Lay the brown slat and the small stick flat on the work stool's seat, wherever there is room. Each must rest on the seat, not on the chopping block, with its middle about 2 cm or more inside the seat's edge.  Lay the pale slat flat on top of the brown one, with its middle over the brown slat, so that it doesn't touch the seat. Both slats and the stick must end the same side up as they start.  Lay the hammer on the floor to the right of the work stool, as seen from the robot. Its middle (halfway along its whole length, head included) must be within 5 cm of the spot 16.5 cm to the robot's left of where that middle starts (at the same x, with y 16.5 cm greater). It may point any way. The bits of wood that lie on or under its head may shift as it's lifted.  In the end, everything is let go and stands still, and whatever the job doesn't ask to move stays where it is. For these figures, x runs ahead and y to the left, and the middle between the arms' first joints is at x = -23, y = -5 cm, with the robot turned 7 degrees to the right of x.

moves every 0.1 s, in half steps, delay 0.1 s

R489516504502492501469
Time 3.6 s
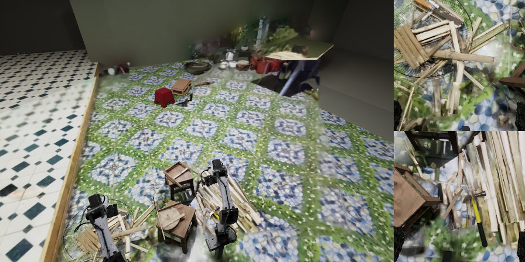C538 R535788466482589541593502536094 L367777396479588542592503539094

R480532506506484502469
R457580525504470506484
R432608540506456511500
R414624557511446516500
R405626568518440519500
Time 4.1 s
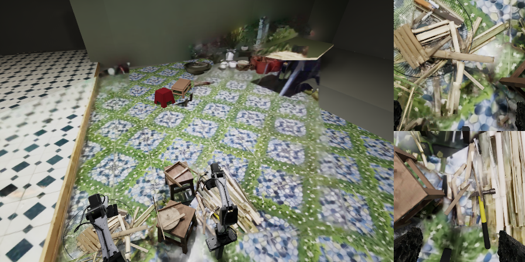C538 R528809467475592531586506551064 L367777396479588542592503539094

R400628574523438523500
R397628577526438525500
R397626577531438529500
R394624578534440532500
R394624574535440535500
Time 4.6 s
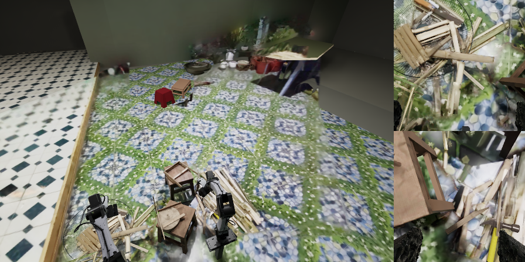C538 R513839475458588522565513575064 L367777396479588542592503539094

R392622573537442536500
R389620570540444539500
R389620565539444541500
R389620561540446544500
R389616561540448544500
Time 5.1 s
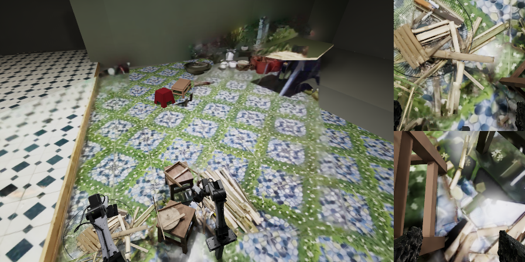C538 R493876484437577511533514593064 L367777396479588542592503539094

R382606566544452545500
R378600565545456548500
R380592555537462545500
R388588543529468539500
R400566535519476532500
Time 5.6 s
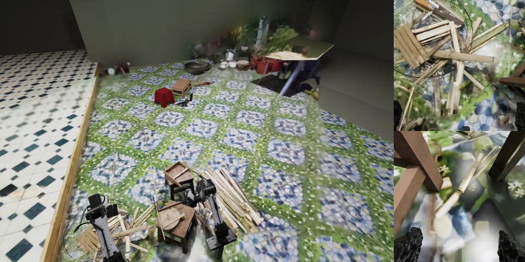C538 R474901492422562507511503599064 L367777396479588542592503539094

R409552528510484526500
R428532519502490520500
R445526511495494515500
R467512501493496512500
R480506496492496509500
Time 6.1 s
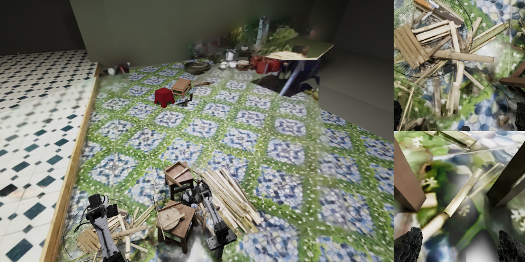C538 R459912498415553505504496600064 L367777396479588542592503539094

R487502490492496508500
R487502490493496506500
R490504489493496506500
R490504489493496506500
R490504489493496506500
R490504489493496506500
R490502489493496506500
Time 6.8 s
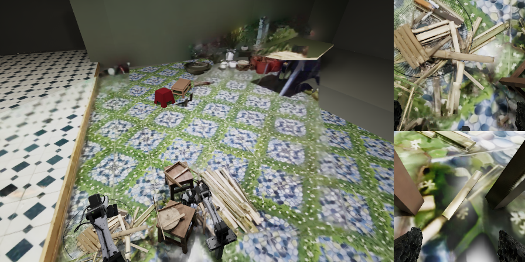C538 R459911498415552505504497600064 L367777396479588542592503539094

R491504490496496505500
R493502491
R494502493
R493500495
R495502496
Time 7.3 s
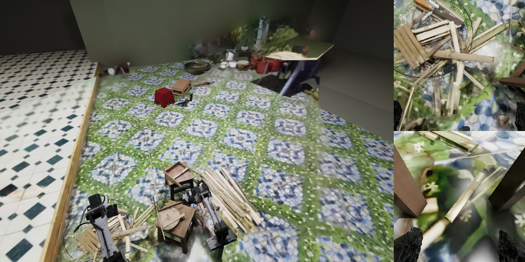C538 R458912498414551503503498600064 L367777396479588542592503539094

R495500496
R495502496
R495502496
R495502496
R495502496
R495502496
R495500496
R496498498
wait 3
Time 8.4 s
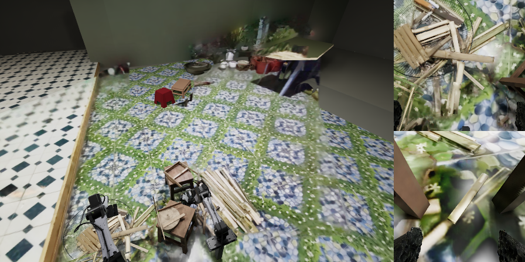C538 R457912497414550502502499600064 L367777396479588542592503539094

R482510512496502500500
R463520519493502501500
R444538519488504502500
R440556507484504497500
R447566497480506496500
R459572489482508492500
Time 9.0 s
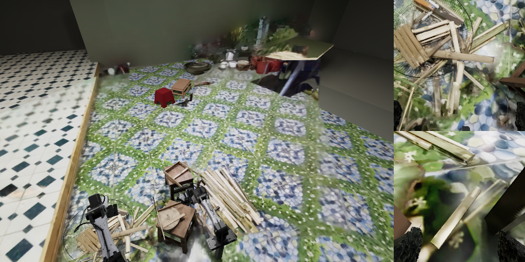C538 R445917501411545501500499600064 L367777396479588542592503539094

R472572488485512489500
R482566492490512489500
R486556496492512488500
R493538506496510489500
R499532508498510490500
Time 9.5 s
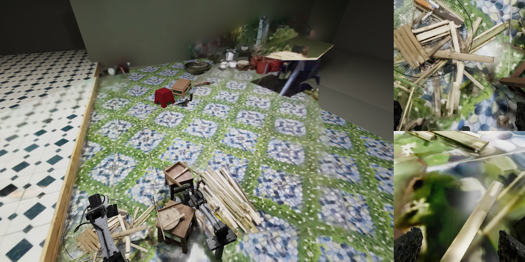C538 R439927497411546500502504600064 L367777396479588542592503539094

R501532507497510492500
R505536504497508492500
R505538498495508491500
R504534500498506490500
R504530502498506490500
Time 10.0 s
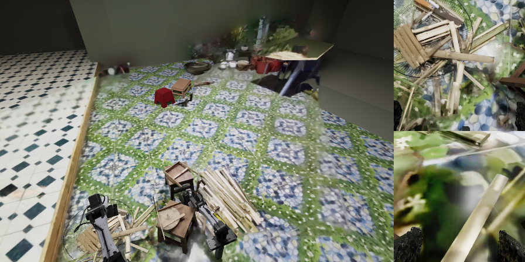C538 R438931497412547501503504600064 L367777396479588542592503539094

R502528505498506490500
R505526504497506492500
R508524501497506492500
R511524500496508489500
R512524498496506489500
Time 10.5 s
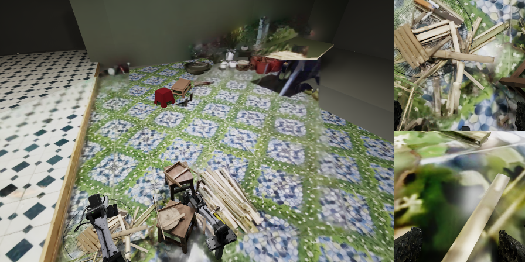C538 R437932498411546501503503600064 L367777396479588542592503539094

R512524498496506489500
R512524498496506489500
R512524498496506489500
R512524498496506489500
R512524498496506489500
R510522498495506491500
R510522498495506491500
R510520498497506492500
R510520498497504492500
R510520498497504492500
R510520498497504492500
R510520498497504492500
R510520498497504492500
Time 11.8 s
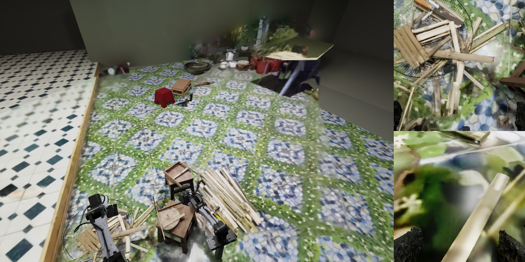C538 R437932498411546501503504600064 L367777396479588542592503539094

R511520496497504492500
R511520496497504492500
R511520496497504492500
R511520496497504492500
R511520496497504492500
R511520496497504492500
R511520496497504492500
R511520496497504492500
R511520496497504492500
R511520496497504492500
R511520496497504492500
R511518496497504492500
R511520496497504492500
R511520496497504492500
R511520496497504492500
R511520496497504492500
R511520496497504492500
R511518496497504492500
R505512498499502497460
R500506500500500500460
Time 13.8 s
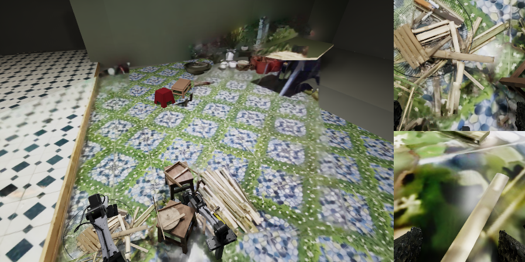C538 R437932498411546501504504600055 L367777396479588542592503539094

R500506500500500500460
R504508500500500500476
R505508498500500500488
R507508499
R507508499
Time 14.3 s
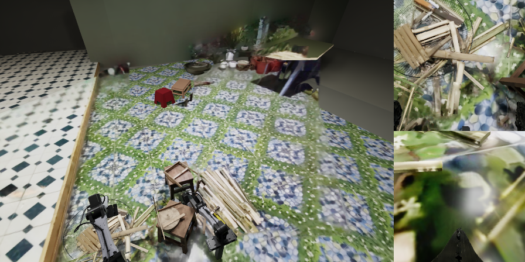C538 R436932498412547501503504600000 L367777396479588542592503539094

R507508499
R507508499
R507508499
R507508499
R507508499
R507508499
R505508498
R503508497
R504508495
R504508495
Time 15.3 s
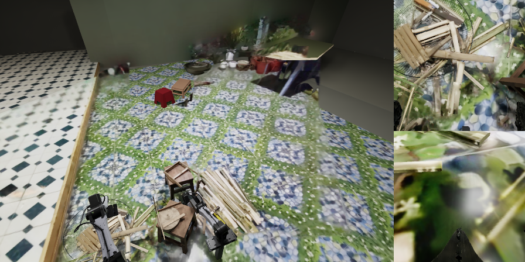C538 R436932498411546501503503600000 L367777396479588542592503539094

R504508495
R505478513500500500500 L507514509502504501460
R506448531504500502500 L516528518503506499460
R529424539501502498500 L525572548500512496473
R551402548498504495500 L533600575501518494493
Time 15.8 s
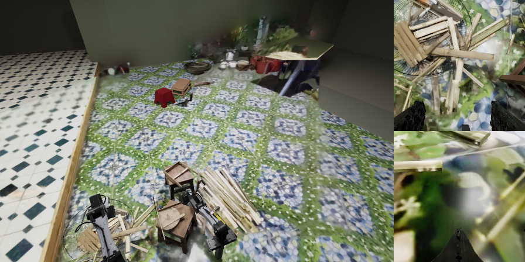C538 R437932498412547501503503600000 L368782397482590540593502537053

R588378553497512488500 L536618594505522493500
R610356559500518485500 L533624604509520493500
R618342554507524483500 L533626615514520493500
R618342555513530484500 L539626622517522492500
R623360543514534482500 L540622624519522491500
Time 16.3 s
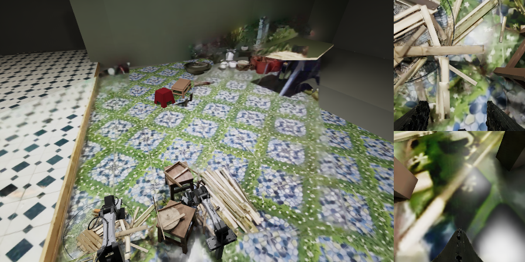C538 R464925497424564506520515597000 L375810410493593536597499523049

R630378532512538481500 L544622626522522490500
R635388530514542482500 L544622624524522491500
R635388535516546483500 L548624621524522489500
R623388543521544487500 L550622622526524490500
R614390549522544490500 L552622621526524490500
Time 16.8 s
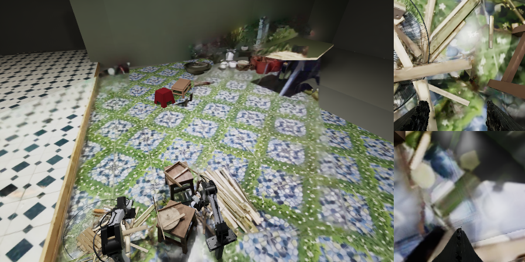C538 R498917491444581517548515586000 L383840428503592539599493509049

R592398553525538493500 L555624620528524490500
R578406551523534497500 L558624617528524490500
R552414551524526500500 L559624615530524491500
R536418553524520504500 L559618621534524491500
R513434549524512506500 L557608629540524493500
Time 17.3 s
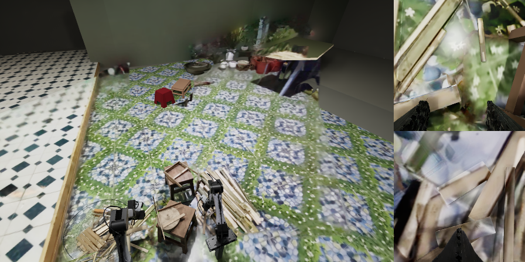C538 R520911488460587527568508573000 L393876445514589543599486496049

R501446544520506509500 L557606629540522493500
R493448545520504509500 L558600617539520495500
R491446546519502511500 L559596604535518495500
R491446546519502511500 L556578583531512498500
R489446545521502511500 L552566571527508499500
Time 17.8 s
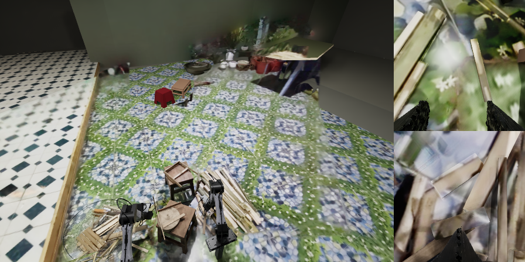C538 R522911488462588528570507571000 L402902463520582554598487484049

R489446545521502511500 L542544555522506499500
R489446545521502511500 L530532546518502499500
R489446545519502511500 L517516531513500499500
R489446545519502511500 L510506522509498500500
R490448544519502511500 L509502515507498499500
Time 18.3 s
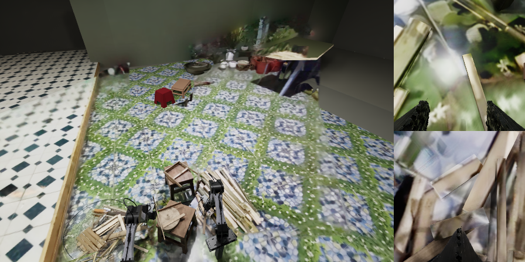C538 R522911488462588529570507571000 L407908468521577559597488480049

R490448544519502511500 L508504512
R491448542518500510500 L509504510
R491448542518500510500 L509506508
R489448541518500510500 L509506508
R489448541518500510500 L509508508
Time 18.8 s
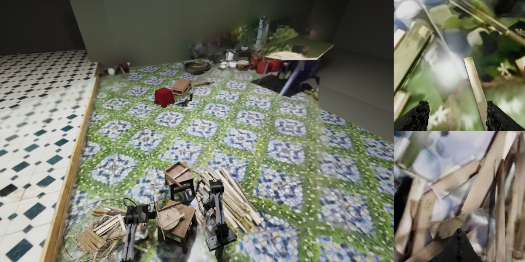C538 R522911489462587530570507571000 L406908469521577561597489481049

R489448541518500510500 L509508508
R489448541518500510500 L510508507
R489448541518500510500 L510508507
R488452538516500509500 L508508506
R488466528512498507500 L508508506
R491484511504498506500 L508508506
R493496501 L510508507
